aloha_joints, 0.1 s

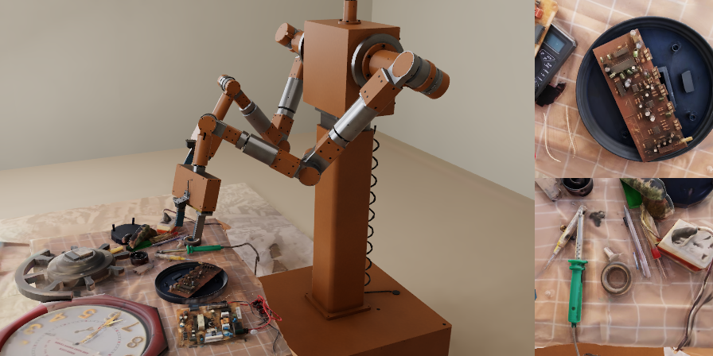R joints 120 -106 -99 -110 -20 112 6, 458 -176 264, 49 -5 -87, -9 -100 0, 88. L joints -119 -117 114 -80 22 106 -39, 565 140 204, 24 7 -97, 25 -97 0, 88. Torso joints 33. Base. Camera 979 1630 908, -38 -86 -34, -92 40 0
[-2.069, -2.049, 1.982, -1.392, 0.386, 1.849, -0.684, 1.00, 2.093, -1.854, -1.721, -1.913, -0.353, 1.946, 0.101, 1.00, 0.033, 0.000, 0.000, 0.000]

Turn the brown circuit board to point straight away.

[-2.069, -2.049, 1.982, -1.392, 0.386, 1.849, -0.684, 1.00, 2.093, -1.854, -1.721, -1.913, -0.353, 1.946, 0.101, 1.00, 0.033, 0.010, 0.000, 0.002]
